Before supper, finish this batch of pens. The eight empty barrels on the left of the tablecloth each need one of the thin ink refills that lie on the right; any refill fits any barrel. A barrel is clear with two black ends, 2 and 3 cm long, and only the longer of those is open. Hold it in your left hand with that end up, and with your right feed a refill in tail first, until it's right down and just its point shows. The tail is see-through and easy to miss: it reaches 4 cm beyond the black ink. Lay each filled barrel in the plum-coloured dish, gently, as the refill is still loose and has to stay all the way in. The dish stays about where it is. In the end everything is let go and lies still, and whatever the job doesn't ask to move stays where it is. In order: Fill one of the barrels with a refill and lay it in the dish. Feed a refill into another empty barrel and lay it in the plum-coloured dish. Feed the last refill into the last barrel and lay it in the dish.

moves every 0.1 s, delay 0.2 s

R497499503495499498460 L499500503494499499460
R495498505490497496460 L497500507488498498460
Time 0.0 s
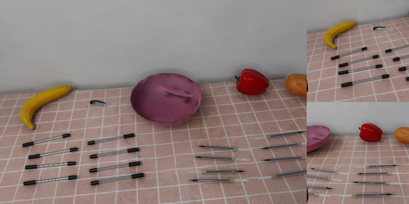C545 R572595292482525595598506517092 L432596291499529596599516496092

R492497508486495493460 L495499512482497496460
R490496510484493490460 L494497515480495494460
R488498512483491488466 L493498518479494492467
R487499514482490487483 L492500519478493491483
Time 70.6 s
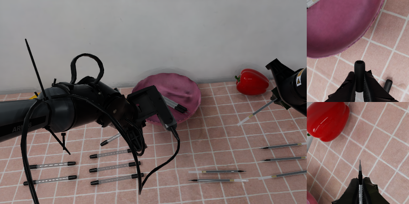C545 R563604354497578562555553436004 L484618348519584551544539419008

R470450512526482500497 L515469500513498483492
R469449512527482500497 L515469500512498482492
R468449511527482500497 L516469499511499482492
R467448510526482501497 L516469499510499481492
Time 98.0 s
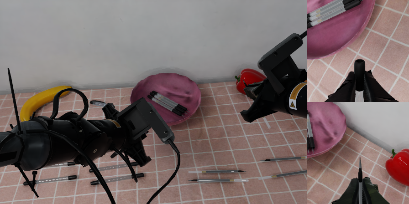C545 R546595353468553579584478549004 L487616341535570562557536426008

R481459506507499526497 L513466506509499479492
R481459506506499526497 L512466507508498479492
R481458507505497526497 L511466507507499479492
R481458508505496526497 L510466506507499479492
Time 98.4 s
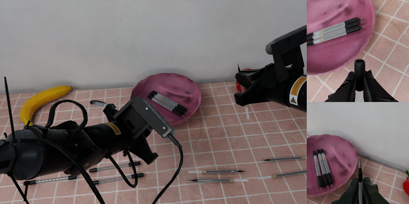C545 R541587355457539581589501546004 L492612341547559566564529429008

R481460508503495527497 L510467506506500479492
R481461507503494526497 L510468505505500479492
R481460507502492525497 L511469506504501479492
R480460506502491525497 L511472505503501479492
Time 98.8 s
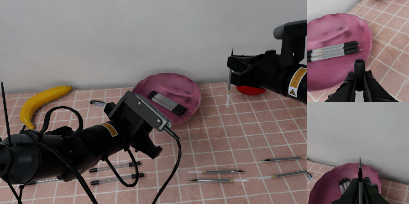C545 R535579358446524580583526549004 L495606342557546568569518430008

R478460506501490524497 L511474505503502480492
R477460505500489524497 L511475505502503480492
R476459505500487523497 L513474506502504480492
R476461504500486521497 L513474506502504481492
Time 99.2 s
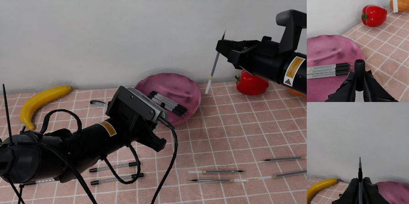C545 R529571361434510575569548554004 L499601343567533567570505428008

R482468502501489514497 L511475506503503486492
R484475500502491509497 L509475509504503489492
R485479500502493507497 L509475510504502491492
R486487496503495505497 L506478509504501493492
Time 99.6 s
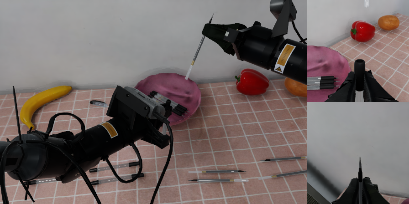C545 R523564363425499567552561559004 L503600343573524564567494426008

R487492493503497503497 L504480507504501494492
R489494491503498501497 L502481506504500495492
R491495491503499501497 L502481506503500496492
R494493493503499501497 L501481506503500496492
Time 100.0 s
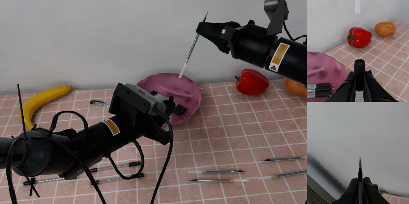C545 R520565362423497564549563561004 L504599344575522563566492425008

R494492494503499502497 L501481506503500496492
R494493493503499502497 L500485505503500497492
R493495492503499502497 L500488503503500498492
R492495493503499501497 L500491501
